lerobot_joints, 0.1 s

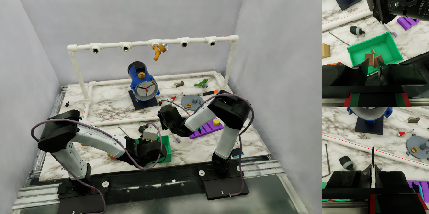R joints 48 90 29 31 30 11, 301 -83 75, 87 23 -43, 29 -95 7, 6. L joints -91 87 42 -14 -54 -53, 123 -1 86, 81 -31 -50, -36 -93 0, 26. Camera -425 22 886, 71 -9 -70, -12 -99 0
{"right_j1.pos": 47.8, "right_j2.pos": 89.9, "right_j3.pos": 29.0, "right_j4.pos": 31.4, "right_j5.pos": 30.0, "right_j6.pos": 11.0, "right_grip.pos": 7, "left_j1.pos": -90.5, "left_j2.pos": 86.6, "left_j3.pos": 41.8, "left_j4.pos": -14.4, "left_j5.pos": -53.8, "left_j6.pos": -53.0, "left_grip.pos": 30}

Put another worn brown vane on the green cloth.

{"right_j1.pos": 52.8, "right_j2.pos": 106.8, "right_j3.pos": 28.3, "right_j4.pos": 68.3, "right_j5.pos": 41.1, "right_j6.pos": 3.4, "right_grip.pos": 0, "left_j1.pos": -90.5, "left_j2.pos": 81.7, "left_j3.pos": 49.0, "left_j4.pos": -25.9, "left_j5.pos": -53.6, "left_j6.pos": -52.9, "left_grip.pos": 31}
